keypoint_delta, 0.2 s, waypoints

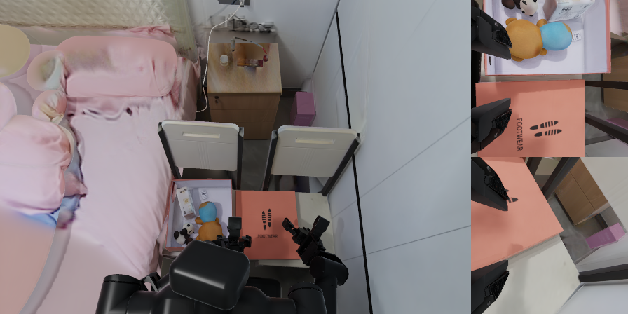R 285 1354 285, -7 77 64, 87 36 -33, 82. L 5 1302 212, 1 91 42, 100 0 -3, 69. Camera 1442, 1 91 41, 100 -1 0

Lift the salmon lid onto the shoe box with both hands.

R502501499498497501497500502 L525513441533502470511503513
